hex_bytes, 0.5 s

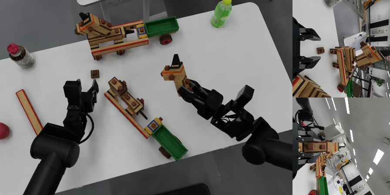R 121 815 270, -82 -18 54, 41 46 78, 31. L -219 957 330, 3 49 87, 100 -1 -3, 50. Camera 1045, 0 96 28, 100 0 0

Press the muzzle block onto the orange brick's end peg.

8208167DA8858309AFFFF6FD8649E480080B80388A
